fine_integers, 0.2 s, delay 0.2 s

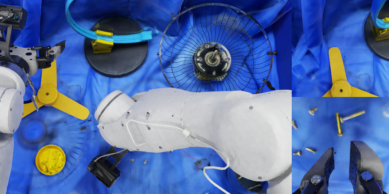R 355 35 41, 1 0 -100, 67 74 0, 17. L 553 237 207, 79 -12 -61, -16 -99 -1, 120. Camera 186 4 1022, 27 -1 -96, -3 -100 0
35512,3457,4102,11327,29214,9,1672,55344,23723,20681,27526,-2223,13627,12020

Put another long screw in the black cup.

35279,3647,3933,11284,29250,-17,1644,55344,23723,20681,27526,-2223,13627,12020
